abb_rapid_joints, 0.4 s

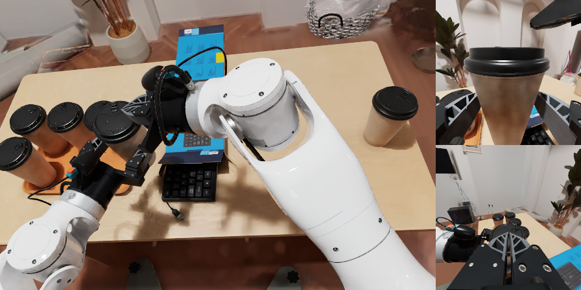R joints -55 -49 60 -108 41 40 43, 442 16 309, 26 91 -33, 96 -27 1, 3. L joints 96 -64 -57 -125 -23 21 29, 458 52 214, 96 -25 -14, -25 -97 0, 75. Camera 138 -210 703, 51 15 -84, 7 -99 -13
T_ROB_R: MoveAbsJ [-54.9,-49.2,60.0,-108.5,40.7,39.6,43.3], vmax, fine, tool0;
T_ROB_R: g_MoveTo 3.4;
T_ROB_L: MoveAbsJ [95.8,-63.8,-56.8,-125.2,-22.8,21.0,29.0], vmax, fine, tool0;
T_ROB_L: g_MoveTo 75.0;

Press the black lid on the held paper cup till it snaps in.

T_ROB_R: MoveAbsJ [-52.7,-50.5,56.6,-107.1,41.4,39.4,40.8], vmax, fine, tool0;
T_ROB_R: g_MoveTo 2.5;
T_ROB_L: MoveAbsJ [95.8,-67.6,-55.0,-124.2,-20.0,21.7,34.0], vmax, fine, tool0;
T_ROB_L: g_MoveTo 64.9;
